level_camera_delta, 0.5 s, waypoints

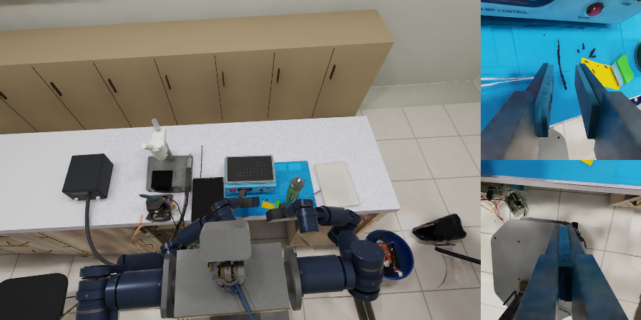R 150 1203 394, -20 97 14, 97 18 16, 0. L 30 1240 498, 42 82 39, 90 -41 -12, 16. Camera 1313, -2 86 51, 100 2 0

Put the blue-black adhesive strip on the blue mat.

done
